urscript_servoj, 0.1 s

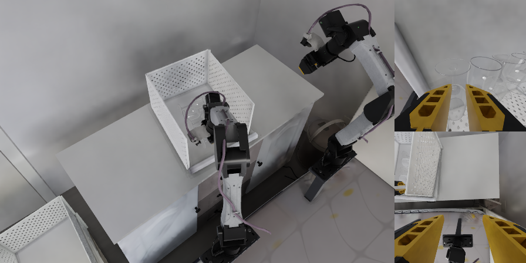R joints -13 77 97 -84 -5 -10, 271 -326 346, 44 -1 -90, -2 -100 0, 65. L joints -32 118 87 -45 -3 -111, 384 56 90, 24 -8 -97, 95 -17 25, 22. Camera -193 575 1169, 47 -37 -80, -61 -79 0
servoj([-0.2293, 1.3397, 1.6895, -1.4733, -0.0872, -0.1760]) # right
rq_move(79) # right
servoj([-0.5527, 2.0639, 1.5188, -0.7824, -0.0501, -1.9355]) # left
rq_move(196) # left

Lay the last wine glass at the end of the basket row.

rq_move(80) # right
servoj([-0.5657, 1.9104, 1.5413, -0.8380, -0.0546, -1.8561]) # left
rq_move(194) # left
